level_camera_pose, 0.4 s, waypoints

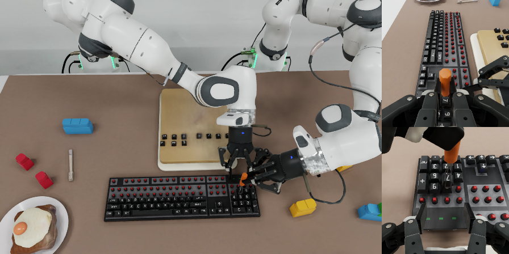R 170 838 412, 1 67 -74, -100 -1 -2, 56. L 173 753 364, -81 59 -4, -4 1 100, 14. Camera 876, 2 81 59, 100 -2 0
R543709353501567426400499498056 L543688341419559496496501600014

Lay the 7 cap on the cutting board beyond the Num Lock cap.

R543702349502567426400500497057 L544684345418557497496500600000
